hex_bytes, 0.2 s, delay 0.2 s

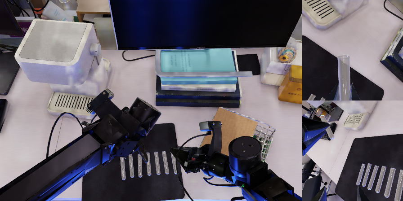R 43 691 296, -80 34 50, 56 72 41, 31. L -106 684 384, -20 71 68, 77 -32 56, 10. Camera 866, -3 84 55, 100 4 0

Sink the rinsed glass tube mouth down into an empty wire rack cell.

7CC7D48958338A28CFA077B38197D589073E77EF1C
